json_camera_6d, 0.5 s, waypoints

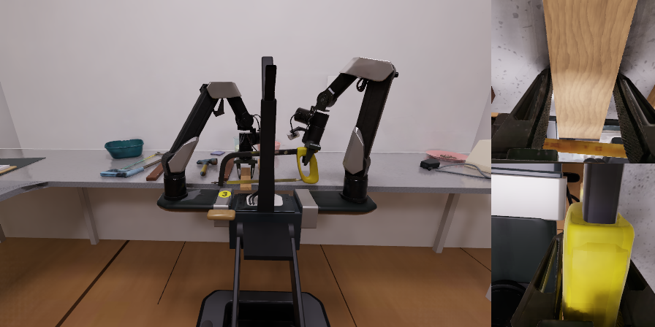R 241 -11 918, -25 92 30, 0 -31 95, 25. L 0 55 1034, 1 97 24, 100 -1 0, 45. Camera 389, 0 -95 -31
{"right": {"position": [0.241, -0.011, 0.918], "rotation": [-0.967, -0.242, -0.078, 0.000, -0.308, 0.951], "gripper": 0.025}, "left": {"position": [0.000, 0.055, 1.034], "rotation": [0.001, -0.244, 0.970, 1.000, -0.009, -0.003], "gripper": 0.045}}

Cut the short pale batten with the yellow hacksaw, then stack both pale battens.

{"right": {"position": [0.207, -0.011, 0.920], "rotation": [-0.969, -0.236, -0.074, 0.002, -0.307, 0.952], "gripper": 0.018}, "left": {"position": [0.000, 0.056, 1.034], "rotation": [0.001, -0.244, 0.970, 1.000, -0.008, -0.003], "gripper": 0.000}}
